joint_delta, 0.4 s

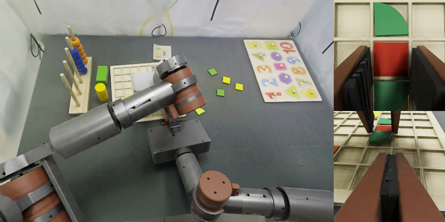R joints -54 110 19 -59 -40 73 85, 470 91 28, 92 16 -37, 17 -99 0, 0. L joints -124 -96 144 -78 0 92 -71, 566 119 26, 43 4 -90, 9 -100 0, 24. Camera 205 163 564, 46 -12 -88, -8 -99 9

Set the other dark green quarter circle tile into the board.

R500498503496508502492500 L502503500496500499501495
